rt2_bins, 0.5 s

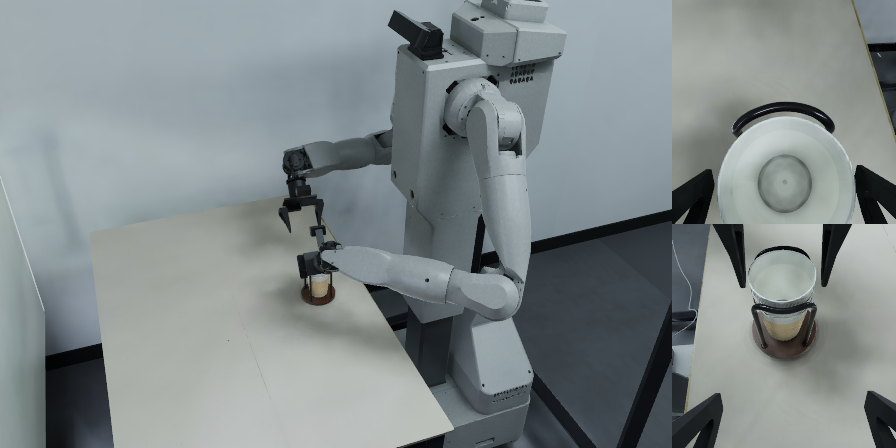R 408 -108 159, 7 76 -64, 100 -8 1, 89. L 413 34 117, -5 -73 -68, -100 7 0, 87. Camera 882 1502 1317, -28 -78 -56, -94 34 0

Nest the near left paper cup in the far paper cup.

0 128 128 128 128 128 128 0 132 176 162 127 127 128 0
